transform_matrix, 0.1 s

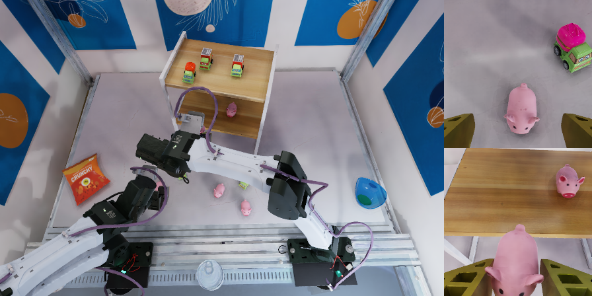R 308 59 213, 83 -23 -51, -25 -97 2, 32. L 197 219 65, 68 -10 -73, -15 -99 0, 63. Camera -110 -11 850, 50 0 -87, -2 -100 -1
right matrix: 0.495 -0.247 0.833 0.308 -0.105 -0.969 -0.225 0.059 0.862 0.024 -0.506 0.213; gripper: 0.032
left matrix: 0.717 -0.148 0.681 0.197 -0.108 -0.989 -0.102 0.219 0.688 0.000 -0.725 0.065; gripper: 0.063

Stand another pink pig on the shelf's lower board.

right matrix: 0.497 -0.222 0.839 0.316 -0.101 -0.975 -0.198 0.058 0.862 0.013 -0.507 0.213; gripper: 0.027
left matrix: 0.717 -0.156 0.679 0.198 -0.114 -0.988 -0.107 0.219 0.687 -0.001 -0.726 0.059; gripper: 0.064
